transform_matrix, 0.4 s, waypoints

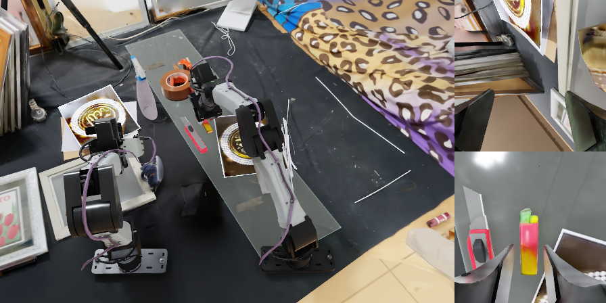R 517 33 34, 48 24 -84, 40 -91 -2, 35. L 327 370 122, 71 39 -59, -61 -9 -78, 87. Camera -415 -24 1040, 61 -1 -79, -2 -100 0
right matrix: 0.776 0.405 0.483 0.517 0.329 -0.914 0.236 0.033 0.537 -0.024 -0.843 0.034; gripper: 0.035
left matrix: 0.354 -0.615 0.705 0.327 -0.918 -0.085 0.387 0.370 -0.178 -0.784 -0.594 0.122; gripper: 0.087

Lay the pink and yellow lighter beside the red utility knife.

right matrix: 0.774 0.379 0.507 0.514 0.316 -0.925 0.209 0.029 0.549 -0.002 -0.836 0.061; gripper: 0.040
left matrix: 0.354 -0.615 0.705 0.327 -0.918 -0.085 0.387 0.370 -0.178 -0.784 -0.595 0.121
